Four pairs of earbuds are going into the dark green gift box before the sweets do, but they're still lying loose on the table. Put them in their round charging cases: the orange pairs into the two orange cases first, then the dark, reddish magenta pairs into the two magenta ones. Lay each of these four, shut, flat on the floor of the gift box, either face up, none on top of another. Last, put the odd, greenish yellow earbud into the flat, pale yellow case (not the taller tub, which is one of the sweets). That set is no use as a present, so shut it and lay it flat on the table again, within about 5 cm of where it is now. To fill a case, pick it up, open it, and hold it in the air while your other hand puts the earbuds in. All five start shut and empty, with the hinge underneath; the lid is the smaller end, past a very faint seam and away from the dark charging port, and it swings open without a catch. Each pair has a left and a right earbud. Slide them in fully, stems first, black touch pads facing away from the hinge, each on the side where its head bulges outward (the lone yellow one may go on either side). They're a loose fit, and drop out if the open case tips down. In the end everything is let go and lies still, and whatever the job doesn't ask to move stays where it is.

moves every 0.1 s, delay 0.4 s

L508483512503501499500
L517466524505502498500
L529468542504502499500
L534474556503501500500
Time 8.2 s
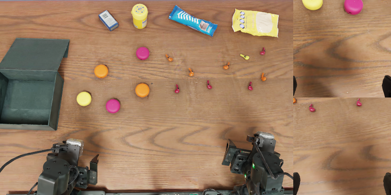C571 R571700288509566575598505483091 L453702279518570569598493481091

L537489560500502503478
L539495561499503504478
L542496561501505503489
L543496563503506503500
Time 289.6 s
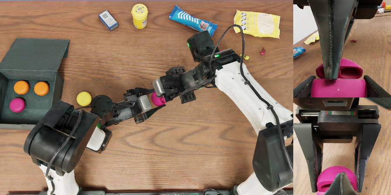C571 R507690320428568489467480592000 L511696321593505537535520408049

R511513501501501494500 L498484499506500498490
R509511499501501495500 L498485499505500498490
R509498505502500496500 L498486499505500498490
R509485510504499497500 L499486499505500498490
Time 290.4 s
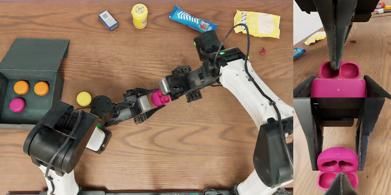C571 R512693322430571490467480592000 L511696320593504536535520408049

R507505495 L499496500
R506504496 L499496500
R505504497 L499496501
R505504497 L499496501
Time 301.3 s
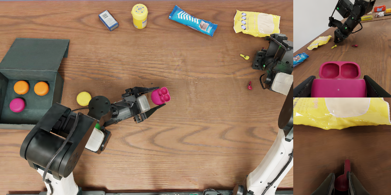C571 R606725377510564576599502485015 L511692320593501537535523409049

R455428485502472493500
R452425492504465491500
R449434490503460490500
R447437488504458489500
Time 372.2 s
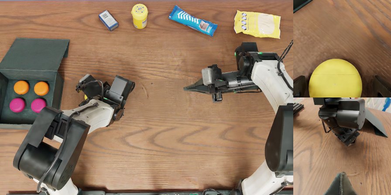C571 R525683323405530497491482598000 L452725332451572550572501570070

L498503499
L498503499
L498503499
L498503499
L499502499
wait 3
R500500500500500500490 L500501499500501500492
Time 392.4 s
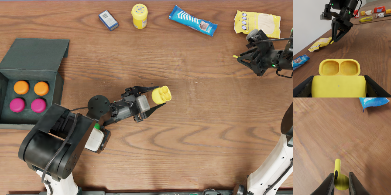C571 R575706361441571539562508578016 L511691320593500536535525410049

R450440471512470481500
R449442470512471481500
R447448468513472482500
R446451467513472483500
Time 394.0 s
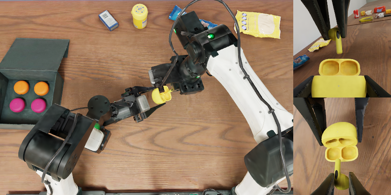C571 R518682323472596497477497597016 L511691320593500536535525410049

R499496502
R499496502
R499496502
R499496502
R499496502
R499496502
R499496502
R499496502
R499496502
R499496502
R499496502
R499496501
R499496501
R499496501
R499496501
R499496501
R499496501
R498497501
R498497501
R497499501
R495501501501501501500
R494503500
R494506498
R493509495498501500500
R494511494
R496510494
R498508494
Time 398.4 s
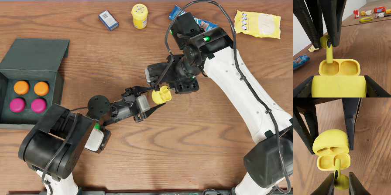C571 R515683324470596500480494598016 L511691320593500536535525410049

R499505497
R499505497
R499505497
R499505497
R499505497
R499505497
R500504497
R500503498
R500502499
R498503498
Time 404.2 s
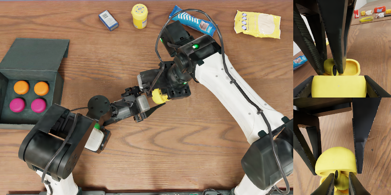C571 R510688322469595498478495597015 L511691320593500536535525410049

R500498501
R500497501
R500497501
R500497501
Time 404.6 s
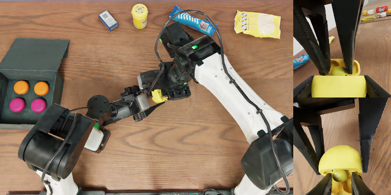C571 R510689321470595498478495597021 L510691321593500538537525410049

R500497501
R503487501505495509500
R507477500509490517500
R509471498511485524500
R510466497512482527500
R509468499510484523495
R508472501507488519495 L499500503
R512490501501490517492 L499500503
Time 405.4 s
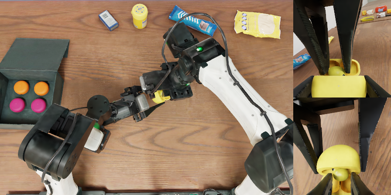C571 R511688322463593499475491596020 L510691321593500537535525410049

R517504499496491517493 L499500503
R517515500494492518495 L499500503
R514520501494492518495 L499500503
R503513499497493517495 L499500502
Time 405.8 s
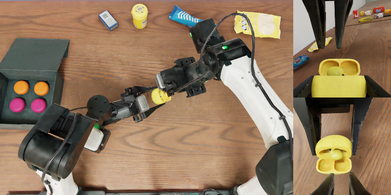C571 R515683324446584500468479592014 L511691320593500536534525409049

R494505498499493516500 L499500502
R488502497499494516500 L499500502
R487502499499496516500 L499500502
R488504499498497515500
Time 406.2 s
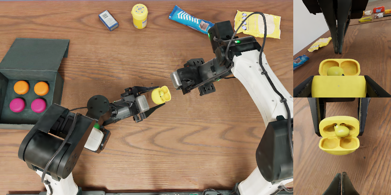C571 R522691325435576491466482592001 L511691320593500536534525409049

R488504499497497514500
R492499500498498511500
R495495500500499508500
R498491501502500506500
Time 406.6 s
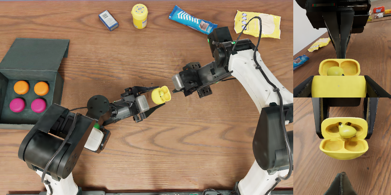C571 R519695324427567485464481591000 L511691320593500536534525409049

R499491501502500505500
R499492500501500505500
R499492500501500504500
R499492500501500504500
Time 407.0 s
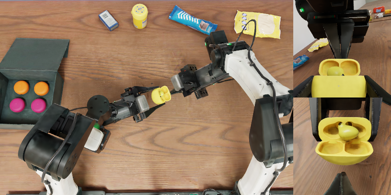C571 R517697324423561482463481591000 L510691320593500536535525409049

R500492500501500504500
R500492500501500504500
R500493501501500504500
R500493501501500504500
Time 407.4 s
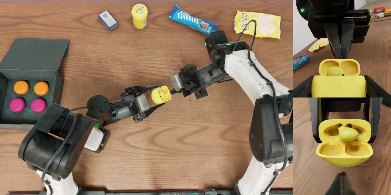C571 R516697324422560482463481591000 L510691320593500536535525410049

R500493501501500503500
R500493501501500503500
R500493501501501503500
R500493501501501503500
R500493500501501503500
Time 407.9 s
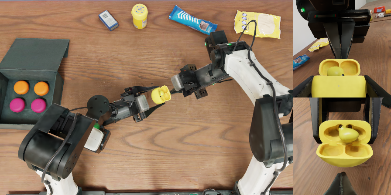C571 R516697324422560482463480591000 L510691320593500536535525410049

R500493501501500503500
R500492501501501503500
R500492501501501503500
R501492501501501503500
R501492501501501503500
R500492501501501503500
R500492501501500503500
R500492501501500503500
R501492501501501503500
R497485501500501508500
R494479499499501513500
R493475498499500516500
R494474496498500516500
R495474495498500516500
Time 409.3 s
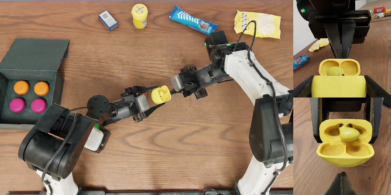C571 R516697324422560482463480591000 L510691320593500536535525410049

R494473495498500516500
R492473495498500516500
R491473496499500515500
R491476496499500514500
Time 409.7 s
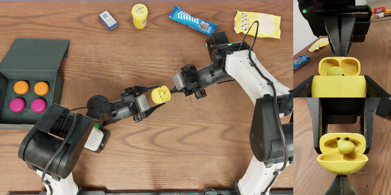C571 R515694323417553481465479591000 L510691320593500536535525410049

R491477495498500512500
R489477494498499513500
R488476493497499513500
R488477493498499512500
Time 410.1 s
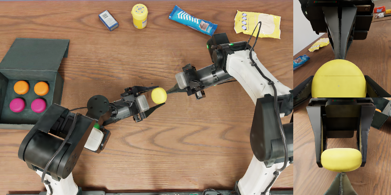C571 R513690322412543479467478592000 L510691321593500536535525410049

R487477494498499512500
R492475495498500513500
R496472496498501515500
R502470498497504515500
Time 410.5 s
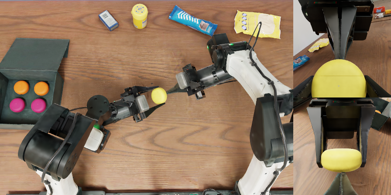C571 R513689322412542479467477592000 L510691320593500536535525410049

R506471502497506515500
R506477503498505510500
R506483503500504507500
R503486502501502505500
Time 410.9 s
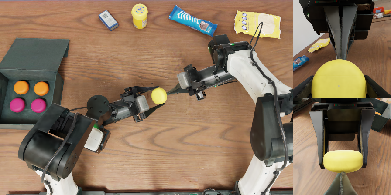C571 R514688321410539478468479593000 L510691320594500535534525409049

R503487502501502505500
R503488502502502504500
R503488503502502504500
R503489503501502504500
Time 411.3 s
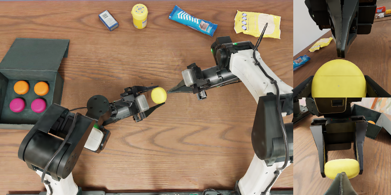C571 R514684321407532479472480594000 L510691321593500536535525410049

R503489503502502504500
R503489503501502504500
R503489503501502504500
R503489503501502503500
R503489503501502503500
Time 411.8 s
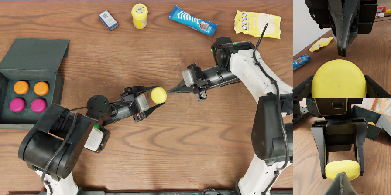C571 R514684320407531479472480594000 L510691321593500536535525410049

R503489503501502503500
R503489503501502503500
R503489503501502503500
R502490504502502503500
R501491503502501503500
R500492502502501502500
R500493502
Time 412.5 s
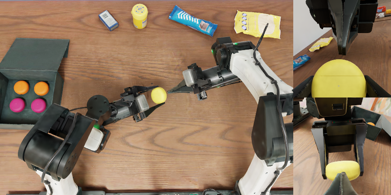C571 R514684320407530479473481594000 L510691321593500536535525410049

R500494502
R500494501
R501494502
R501494502
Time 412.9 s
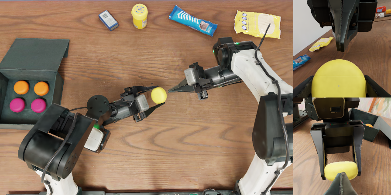C571 R514683321406528480474481595000 L510691321593500536535525410049

R501494502
R500494501
R500494501
R511489502504505500540
R522484503506510501540
R531483503505514500523 L493496499492495498490
R532486502501515500500 L485492498483490496490
R520497500497510500500 L472493498475483495490
R508505499494505500500 L462498500471477495490
R500506498495501501500 L457506504468473494490
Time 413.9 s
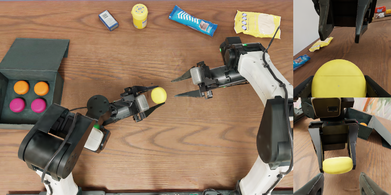C571 R518681322405528486479477595039 L510691321593500536535525410049

R499504498496501501500 L454508508468470492490
R499504498 L453510509467467489490
R500504498497501500500 L453512510465466486490
R500504498 L454502516470465485490
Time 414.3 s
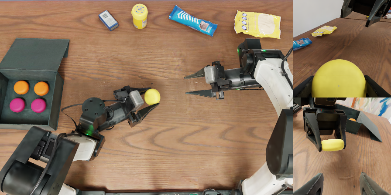C571 R526679323404529498491476597040 L505690319589509546545504411049

R500503498 L456492523476465484490
R500503498 L457491523485467491490
R500503498 L456494523490470497490
R500503498 L455502519491473503490
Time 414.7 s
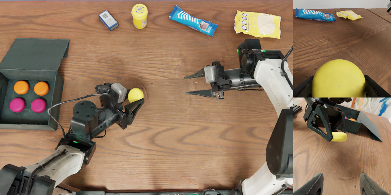C571 R526679323404528498491477597040 L491693321570526566571468437049

R500503498 L454505517492474506490
R500503498 L455509516493478511490
R500501499 L455514516493482516490
R500500499 L455516516493486519490
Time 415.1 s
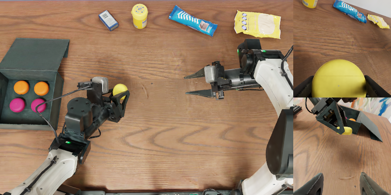C571 R526679323404528498492477597040 L479695326550540577583454470049

L456519515493489522490
L458519514493493523490
L460520513492495524490
L462534507492502524490
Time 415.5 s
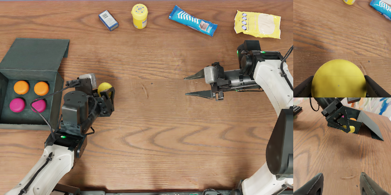C571 R526680323404528498492479597040 L466701329528555579592462494049

L464548501493508524490
L474547494494508518490
L485544483493506512490
L493532482494504507490
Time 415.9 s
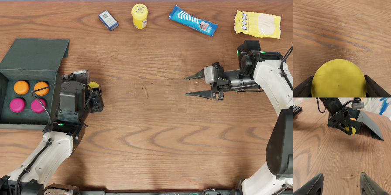C571 R526680323404528498492479597040 L455709332510567574598482504049

L494522487496501504490
L494515491497500503490
L494512491498499502490
L494510491498499502490
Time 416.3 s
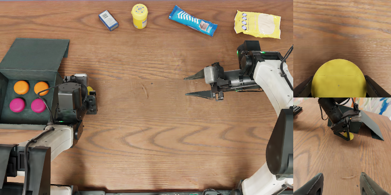C571 R526680323404528498492479597040 L449721333504571570600497498049

L494510491498499502490
L494510491497499502490
L494510491497499502490
L494509491497499502490
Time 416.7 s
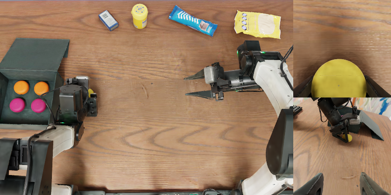C571 R526680323404528498492479597040 L449723332504571570600498496049

L494509491497499502490
L494509491497499502490
L494509491497499502490
L494509491497499502490
L495509492498499502490
L496506494
L498503497
hold
